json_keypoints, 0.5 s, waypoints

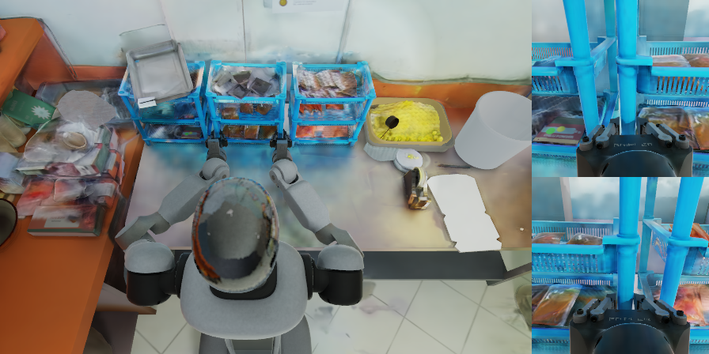R 712 -112 97, 95 -1 -32, -1 -100 1, 25. L 714 167 91, 93 10 -34, 10 -99 -1, 25. Camera -182 -44 1193, 51 0 -86, 0 -100 0
{"right": {"points": [598.6, -110.3, 135.6, 712.3, -89.2, 96.5, 711.9, -134.1, 96.9]}, "left": {"points": [601.7, 155.3, 132.8, 715.9, 144.7, 91.1, 711.4, 189.5, 91.7]}}

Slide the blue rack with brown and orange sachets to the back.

{"right": {"points": [603.4, -109.0, 135.1, 717.3, -101.3, 96.7, 716.9, -121.3, 96.8]}, "left": {"points": [606.7, 155.0, 132.1, 719.9, 157.7, 91.3, 717.8, 177.6, 91.5]}}
